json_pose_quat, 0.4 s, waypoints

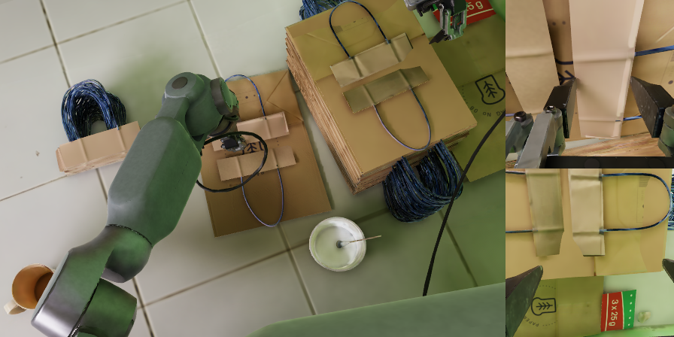R 575 -307 285, 8 14 -99, 95 28 12, 100. L 504 11 35, 13 -26 -96, 99 8 11, 47. Camera 109 51 1201, 26 -4 -96, -16 -99 0
{"right": {"position": [0.575, -0.307, 0.285], "rotation": [0.008, -0.595, -0.800, -0.078], "gripper": 0.100}, "left": {"position": [0.504, 0.011, 0.035], "rotation": [0.139, 0.677, 0.721, -0.052], "gripper": 0.047}}

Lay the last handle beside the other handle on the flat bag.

{"right": {"rotation": [0.011, -0.600, -0.796, -0.083], "gripper": 0.101}, "left": {"position": [0.503, 0.009, 0.023], "rotation": [0.136, 0.677, 0.722, -0.053], "gripper": 0.036}}
